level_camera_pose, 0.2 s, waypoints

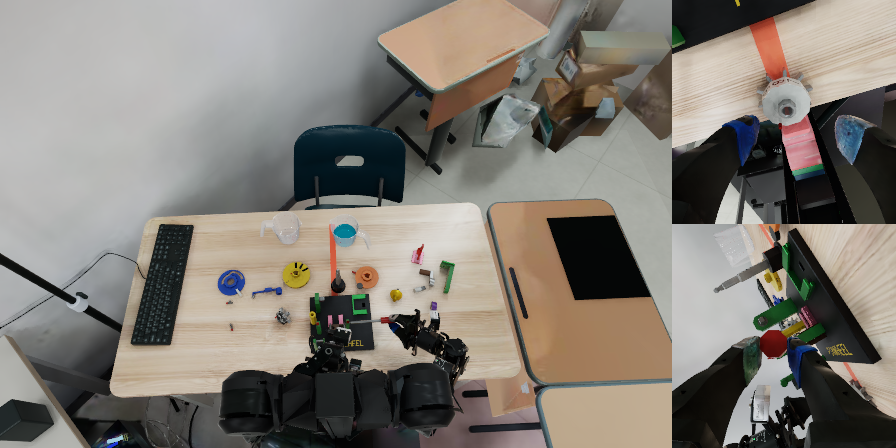R 140 1153 342, -76 35 56, 3 87 -50, 18. L -10 1187 206, 10 100 -1, 97 -10 -24, 57. Camera 1242, -1 87 50, 100 2 0
R535788335424535556503587450018 L498797301510600499597490476057

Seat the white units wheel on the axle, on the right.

R535788335424535555503587450004 L497797301509600499597491476055
